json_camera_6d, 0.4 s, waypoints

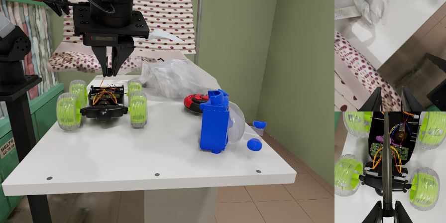R -100 -74 397, -21 69 70, 93 -7 36, 14. L -303 -293 675, 40 87 29, -60 49 -63, 21. Camera 195, 3 -93 -36
{"right": {"position": [-0.100, -0.074, 0.397], "rotation": [-0.294, -0.724, 0.624, 0.931, -0.071, 0.357], "gripper": 0.014}, "left": {"position": [-0.303, -0.293, 0.675], "rotation": [0.690, -0.075, -0.720, -0.605, 0.487, -0.630], "gripper": 0.021}}

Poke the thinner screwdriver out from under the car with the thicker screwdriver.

{"right": {"position": [-0.091, -0.041, 0.316], "rotation": [-0.217, -0.759, 0.614, 0.963, -0.065, 0.260], "gripper": 0.000}, "left": {"position": [-0.303, -0.293, 0.675], "rotation": [0.690, -0.075, -0.720, -0.605, 0.487, -0.630], "gripper": 0.020}}
